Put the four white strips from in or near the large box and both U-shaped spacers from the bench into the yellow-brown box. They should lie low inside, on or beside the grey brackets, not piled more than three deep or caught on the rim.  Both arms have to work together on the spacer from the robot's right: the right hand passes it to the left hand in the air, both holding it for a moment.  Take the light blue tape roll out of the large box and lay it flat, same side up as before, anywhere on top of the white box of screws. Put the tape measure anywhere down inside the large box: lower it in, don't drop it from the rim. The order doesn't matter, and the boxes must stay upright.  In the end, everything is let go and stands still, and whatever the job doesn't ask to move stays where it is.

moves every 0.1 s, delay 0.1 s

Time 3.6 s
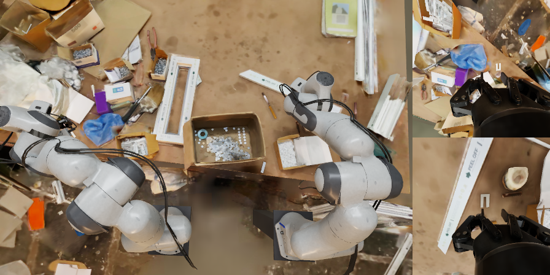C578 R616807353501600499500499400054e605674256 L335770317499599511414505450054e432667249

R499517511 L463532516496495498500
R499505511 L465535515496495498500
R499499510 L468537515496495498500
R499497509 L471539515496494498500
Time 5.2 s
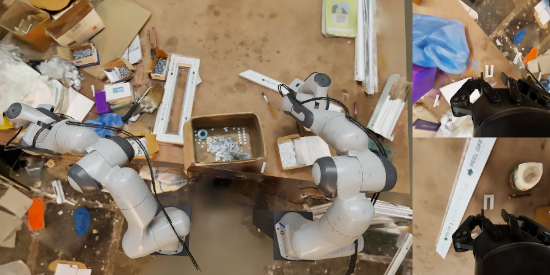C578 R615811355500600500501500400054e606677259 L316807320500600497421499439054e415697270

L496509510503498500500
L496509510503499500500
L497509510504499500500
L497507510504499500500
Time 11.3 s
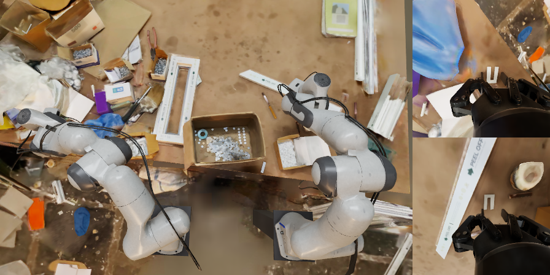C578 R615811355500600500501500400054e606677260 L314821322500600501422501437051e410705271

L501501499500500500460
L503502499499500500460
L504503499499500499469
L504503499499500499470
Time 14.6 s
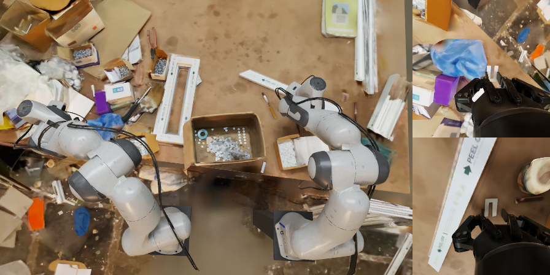C578 R616821356501600499501499400054e605683265 L338796321503600499414502448030e427679262

R497504503 L550479475501511502490
R497504503 L550480475501510502490
R498504503 L550480476501510502490
R498504503 L550481477502510502490
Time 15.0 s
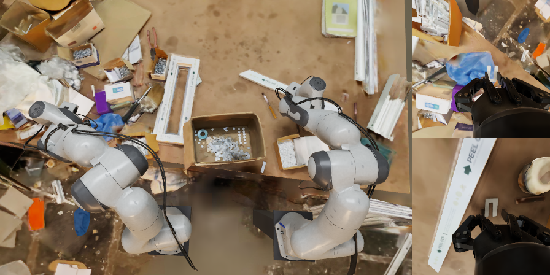C578 R616821356501600499501499400054e605683265 L352794317503600498410501456030e434671255

R497504503500500501460 L550482478502509502490
R497504503500500501460 L550483478502509502490
R497505502500500501460 L551484478502509502490
R497506500499500501460 L551484479503509502490
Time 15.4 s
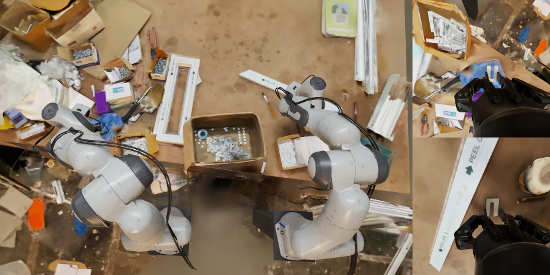C578 R616821357501600500501500400035e605683265 L365791314502600497407501464030e439664246

R497507499499500501465 L551486480503508502490
R497507499499500501465 L550487480503508501490
R497507499499500501465 L550489481504508501490
R497507499 L550490482504508501490
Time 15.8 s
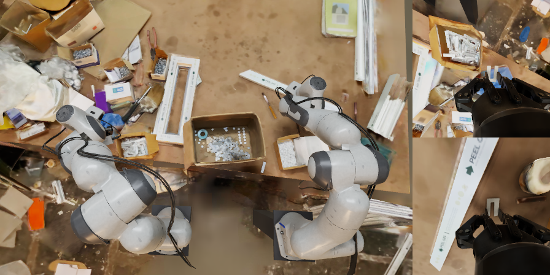C578 R616821357501600500501500400035e605683265 L379790310502600496404501471030e442659237

R497507499 L550494483504509501490
R497507499 L551498485504509501490
R497507499 L547508487504509501490
R497507499 L543516488504509501490
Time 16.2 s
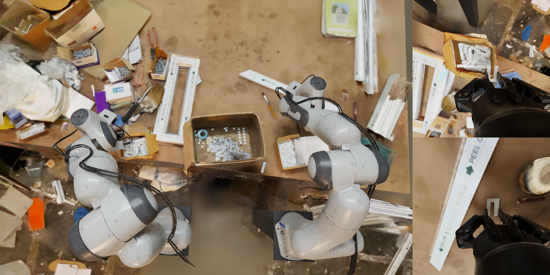C578 R616821357501600500501500400035e606683265 L393790307502600496402501478030e443656229

R497507499 L529514490504507501490
R497507499 L520517493503505501490
R497507499 L512518496503504501490
R497507499 L509519498503504501490
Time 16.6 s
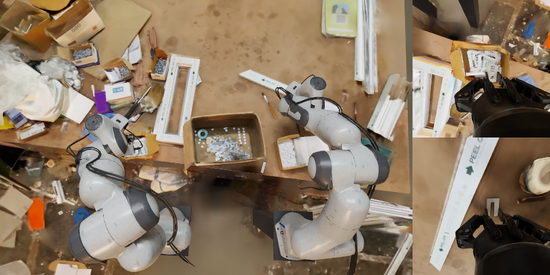C578 R616821357501600500501500400035e606683265 L400796304502600497402501483030e444656228

R497507499 L507517500503504501490
R497507499 L505516501503504500490
R497507499 L502514502503503500490
R497507499 L501512503503503500490
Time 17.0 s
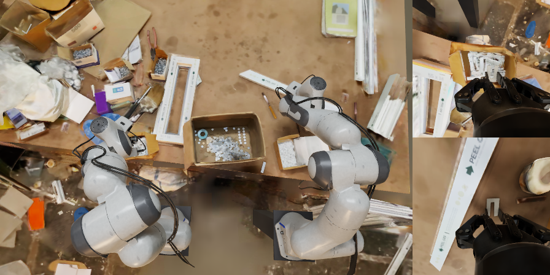C578 R616821357501600500501500400035e606683265 L402801304501600497401501484030e445657231

R497507499 L500511503503503500490
R497507499 L500510503503503501490
R497507499 L500509503503502501490
R497507499 L499508503503502501490
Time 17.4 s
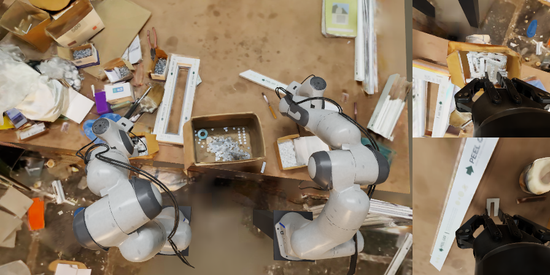C578 R616821357500600500501500400035e606683265 L402805304501600497401501484030e445658235

R497507499 L499507502503502500490
R497507499 L499504502503503500514
R497507499 L499501502503503501513
R497507499 L498500502503503501513
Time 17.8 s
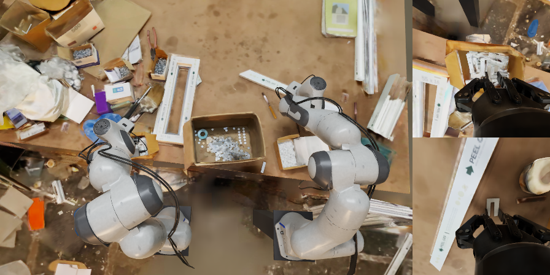C578 R616821357500600500501500400035e606683265 L402807304502600497401501484035e446658237

R497507499 L498500502502502501507
R497507499 L499499502502502501500
R497507499 L499499502503502501500
R497507499 L499499502503502501500
R497507499 L499499502503502501500
R497507499 L499499502502502500500
R497507499 L499499501502502500500
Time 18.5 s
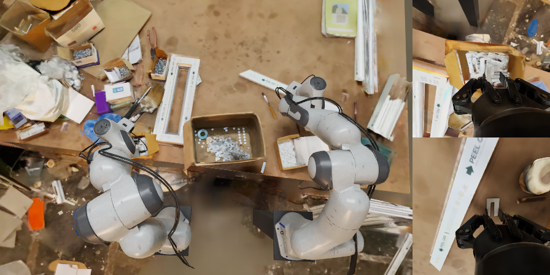C578 R616821357500600500501500400035e606683265 L402807304501600498401501484043e446658237

R497507499
R497507499
R497507499
R497507499
